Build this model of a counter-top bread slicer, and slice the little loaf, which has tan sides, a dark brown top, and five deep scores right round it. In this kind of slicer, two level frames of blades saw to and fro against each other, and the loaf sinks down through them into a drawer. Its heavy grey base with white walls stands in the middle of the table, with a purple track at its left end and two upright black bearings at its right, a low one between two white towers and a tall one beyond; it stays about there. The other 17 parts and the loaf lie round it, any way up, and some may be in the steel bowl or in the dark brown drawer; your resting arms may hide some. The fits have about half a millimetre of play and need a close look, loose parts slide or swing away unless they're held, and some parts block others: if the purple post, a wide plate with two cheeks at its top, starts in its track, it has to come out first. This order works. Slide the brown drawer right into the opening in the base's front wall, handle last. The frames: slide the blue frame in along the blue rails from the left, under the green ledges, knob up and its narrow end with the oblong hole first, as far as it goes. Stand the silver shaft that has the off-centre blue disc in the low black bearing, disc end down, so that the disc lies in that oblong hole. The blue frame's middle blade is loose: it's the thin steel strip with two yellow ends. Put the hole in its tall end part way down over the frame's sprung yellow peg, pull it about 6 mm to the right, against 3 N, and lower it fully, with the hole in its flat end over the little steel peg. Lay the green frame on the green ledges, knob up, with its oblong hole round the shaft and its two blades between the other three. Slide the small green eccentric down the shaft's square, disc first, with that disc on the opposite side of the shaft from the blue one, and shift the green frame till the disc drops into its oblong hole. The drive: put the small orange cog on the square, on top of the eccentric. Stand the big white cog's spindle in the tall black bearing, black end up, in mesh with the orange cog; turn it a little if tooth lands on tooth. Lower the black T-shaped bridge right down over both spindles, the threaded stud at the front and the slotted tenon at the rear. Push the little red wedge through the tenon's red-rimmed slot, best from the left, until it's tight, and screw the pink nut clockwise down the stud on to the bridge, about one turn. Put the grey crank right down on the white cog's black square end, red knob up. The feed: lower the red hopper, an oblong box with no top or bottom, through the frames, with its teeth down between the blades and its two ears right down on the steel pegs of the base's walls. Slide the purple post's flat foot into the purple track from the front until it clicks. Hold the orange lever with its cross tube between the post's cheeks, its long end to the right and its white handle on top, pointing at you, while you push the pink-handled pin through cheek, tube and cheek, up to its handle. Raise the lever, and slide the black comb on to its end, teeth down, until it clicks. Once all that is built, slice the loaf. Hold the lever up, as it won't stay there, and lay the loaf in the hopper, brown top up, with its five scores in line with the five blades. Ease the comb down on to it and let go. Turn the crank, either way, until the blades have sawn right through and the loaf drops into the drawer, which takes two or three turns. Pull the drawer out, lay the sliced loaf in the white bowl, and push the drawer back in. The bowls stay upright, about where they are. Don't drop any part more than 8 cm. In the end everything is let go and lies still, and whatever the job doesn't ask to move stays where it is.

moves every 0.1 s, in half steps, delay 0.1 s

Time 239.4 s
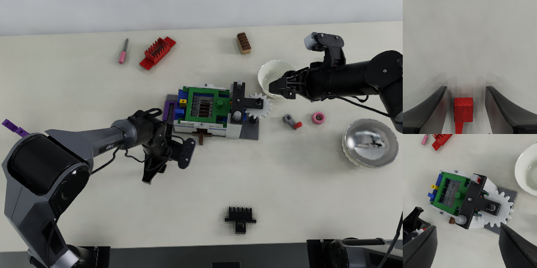C567 R546648345446575538584548524060 L475707321501600499468499405029

L500500500500500500479
L500500500500500500484
L500500500500500500484
L500500500500500500484
L500492500
L500482500
L500464500
L500444502
L501450504
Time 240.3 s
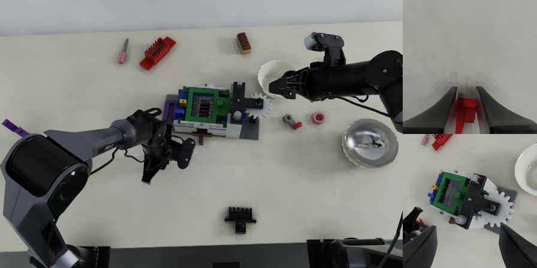C567 R546648345446575538584548524060 L474705320501600498468498405017

L503464507
L503480507
L503484507
L505484507
L505484507
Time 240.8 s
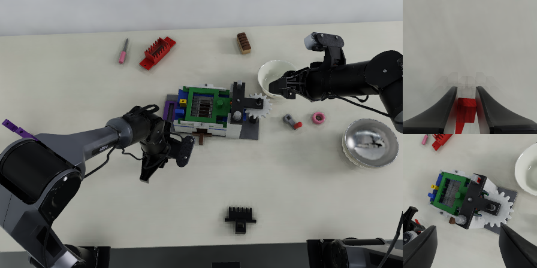C567 R546648345446575538584548524060 L474702320501600498468498405017

L503486507
L501492504
L502496502
hold
hold
